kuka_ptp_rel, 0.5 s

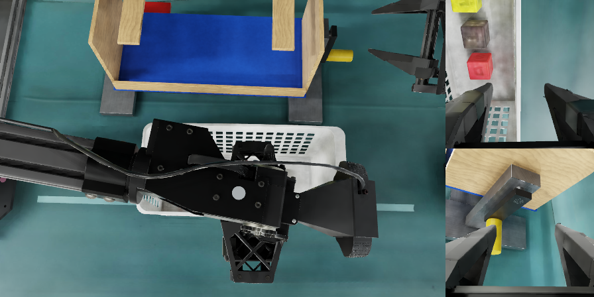R joints -57 -30 63 -91 -30 36, 200 -212 182, 33 81 -48, 85 -4 52, 47. L joints -9 29 -24 3 87 -9, -62 -22 164, 6 1 -100, -100 0 -6, 42. Camera -130 2 690, 29 2 -96, 2 -100 -1

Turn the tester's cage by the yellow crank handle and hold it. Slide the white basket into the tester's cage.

R: PTP_REL {A1 -6.52, A2 10.04, A3 -4.09, A4 -9.10, A5 -8.49, A6 13.06}
R: GRIP(48.1)
L: PTP_REL {A1 0.00, A2 -0.02, A3 -0.05, A4 0.00, A5 0.00, A6 0.00}
L: GRIP(42.9)
